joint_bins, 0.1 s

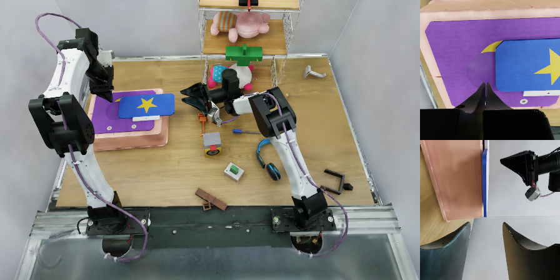R joints 25 150 97 48 -81 -95, 455 91 97, -28 96 -1, -1 0 100, 44. L joints 6 117 110 -68 1 4, 419 356 149, 28 2 -96, 5 -100 -1, 0. Camera -167 -19 861, 49 2 -87, -1 -100 -2

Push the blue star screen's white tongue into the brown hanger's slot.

130 129 131 123 130 126 136 128 128 128 128 128 128 0
